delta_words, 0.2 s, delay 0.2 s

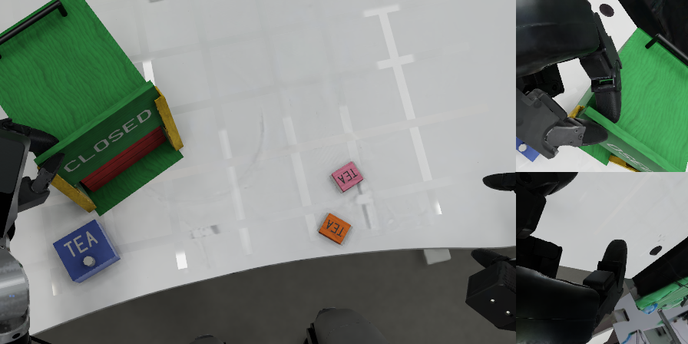R 257 770 134, -58 74 35, 13 -34 93, 69, tips -12 46 131, -11 127 129, -47 46 61. L -219 716 193, 70 61 37, 55 -13 -83, 7, tips 4 -78 124, 4 -91 131, -43 -44 60. Camera 951, 0 97 24, 100 0 0

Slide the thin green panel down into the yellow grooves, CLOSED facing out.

R right 0 tipaway 0 open 6t500500500i500500500m500500500 L left 1 down 12 tipleft 1 close 7t500500500i500500500
